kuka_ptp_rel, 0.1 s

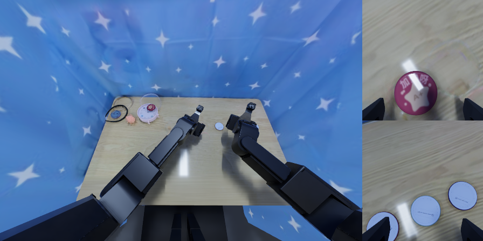R joints -6 27 40 -105 -21 -67 49, 501 -266 107, 64 -30 -71, -42 -91 0, 62. L joints 12 0 -39 81 8 3 -56, 516 -56 48, 46 -34 -82, -58 -82 1, 70. Torso joints 32. Base. Camera 218 27 613, 50 -1 -87, -1 -100 1

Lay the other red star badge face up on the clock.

R: GRIP(62.7)
L: PTP_REL {A1 0.00, A2 -0.25, A3 0.02, A4 0.00, A5 -0.08, A6 0.00, A7 0.00}
L: GRIP(70.4)
